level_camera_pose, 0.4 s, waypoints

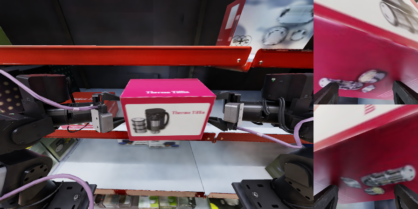R 152 187 278, -91 17 37, -2 -92 39, 61. L -96 187 273, 91 15 39, 1 93 -38, 59. Camera 691, 0 53 85, 100 -1 0
R538547319409517537498408539061 L476547318591515539501593462059

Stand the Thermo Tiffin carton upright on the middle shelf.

R538546329404510528498404528061 L482545329595508531501597474059
